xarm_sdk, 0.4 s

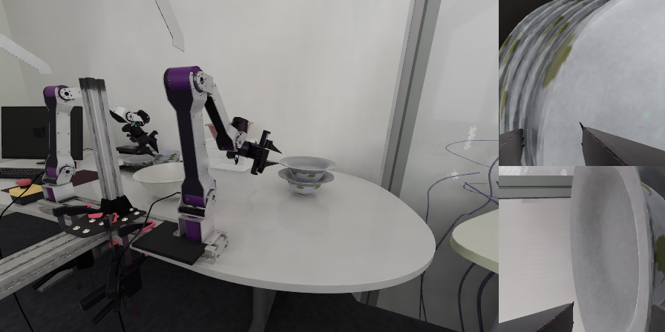R 377 -403 171, 69 -65 -31, -22 22 -95, 39. L 442 292 123, 56 -7 -82, 82 -9 57, 27. Camera -372 -583 348, 90 36 -27, 37 -93 0
right.set_servo_cartesian([376.6, -402.7, 170.6, -108.2, 0.8, -133.3])
right.set_gripper_position(371)
left.set_servo_cartesian([441.8, 291.7, 122.7, 145.5, 0.2, 83.7])
left.set_gripper_position(261)

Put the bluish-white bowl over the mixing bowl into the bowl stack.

right.set_servo_cartesian([394.8, -424.5, 141.4, -108.5, -0.2, -133.8])
right.set_gripper_position(383)
left.set_servo_cartesian([442.8, 291.6, 124.6, 145.9, 0.2, 83.7])
left.set_gripper_position(268)
